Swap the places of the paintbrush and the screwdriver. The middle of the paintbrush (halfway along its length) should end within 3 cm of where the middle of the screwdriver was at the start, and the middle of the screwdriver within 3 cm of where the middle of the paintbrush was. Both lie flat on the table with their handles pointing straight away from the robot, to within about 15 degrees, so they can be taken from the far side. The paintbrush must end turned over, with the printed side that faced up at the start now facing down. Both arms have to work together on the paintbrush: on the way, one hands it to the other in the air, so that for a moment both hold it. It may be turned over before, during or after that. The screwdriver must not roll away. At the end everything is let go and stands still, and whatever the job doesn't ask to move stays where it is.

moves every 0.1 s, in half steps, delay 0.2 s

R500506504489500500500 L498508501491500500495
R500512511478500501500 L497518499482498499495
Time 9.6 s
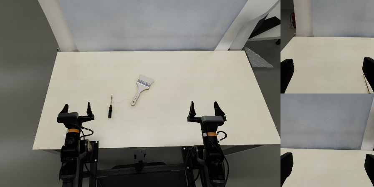C563 R579675327502500600600498498099 L430690330490514598599499510100

R502514519465502500493 L496524500471498498493
R501508526456502500493 L496522500463498497495
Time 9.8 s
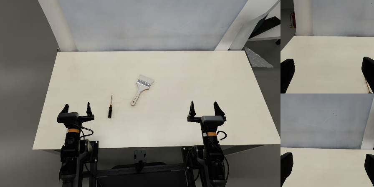C563 R579676327502503600600498498099 L430691330490516598599500511096

R496502535453500503493 L496520502459498496494
R491502539452498506495 L498518501456498495495
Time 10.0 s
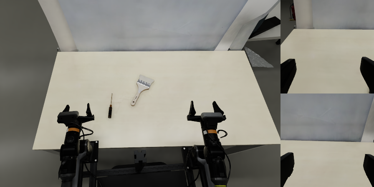C563 R579678329503513599600498497095 L429694330489525596599500511092

R479504542452496510494 L501518502458500495493
R469504544453496517500 L504516505458500495495
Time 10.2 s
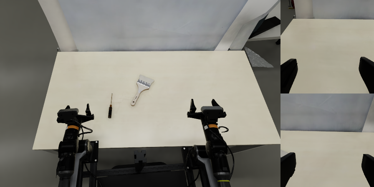C563 R579678332503527596600498498090 L429696330488537592599501512088

R457508546454498520494 L510516507457502493494
R447510548455498522500 L515514509458504490495
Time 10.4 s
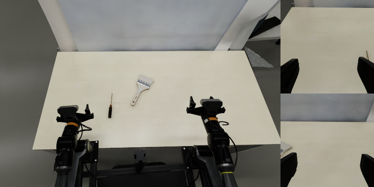C563 R577679335500540592600501499087 L428697330488548587599501512084

R440512547458502519495 L519514509460504489493
R435514545460502518500 L524514509463506490495
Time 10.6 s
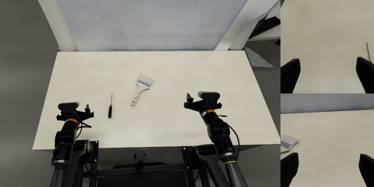C563 R572680339496552585600509500083 L429699330490558581599502512080

R448512532469504514500 L521510508473504493500
R448514530473506508495 L520510506475504494500
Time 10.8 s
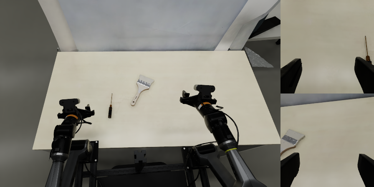C563 R567681343492562578599515499080 L430700331492567574599500510075

R440518531472508506495 L520510506473502494500
R432518535472510506500 L521510508472502495500
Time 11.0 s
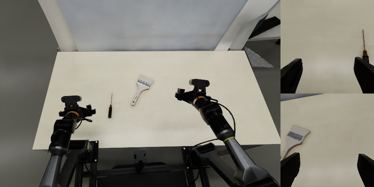C563 R562683345490568572598518497078 L432701331495573568600499509074

R431522533475512502500 L521510508472502495492
R429526527477514502500 L519512509473502494492
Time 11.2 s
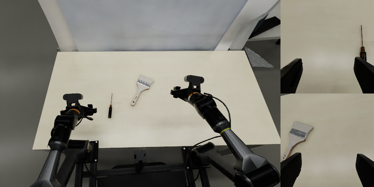C563 R556685348490574566598520493075 L434702332497578562600498508074

R427526528479516498500 L521512508473504494500
R450518520486512498500 L518508505480504496500
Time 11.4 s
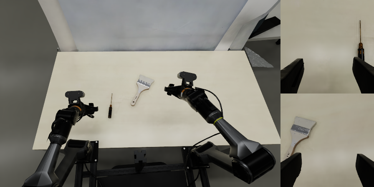C563 R550688350490579560597520489075 L435703333497583556600498507069

R452520515489512496493 L520508504479504496495
R445524514489512496493 L522512505477504497495
